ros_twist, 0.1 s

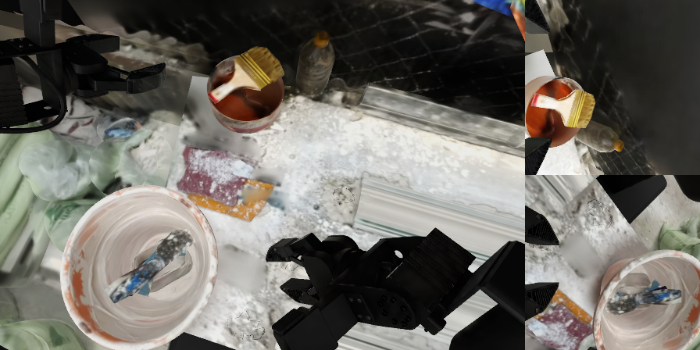R 234 -8 231, -8 47 -88, 69 67 29, 45. L 521 311 271, 76 -33 -56, -33 -94 10, 108. Camera 208 12 766, 29 8 -95, 27 -96 0

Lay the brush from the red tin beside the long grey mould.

right_twist: {linear: {x: -0.035, y: -0.115, z: -0.025}, angular: {x: -0.09, y: 0.00, z: -0.19}}
right_gripper: {position: 0.045}
left_twist: {linear: {x: 0.000, y: 0.000, z: 0.000}, angular: {x: 0.00, y: 0.00, z: 0.00}}
left_gripper: {position: 0.108}
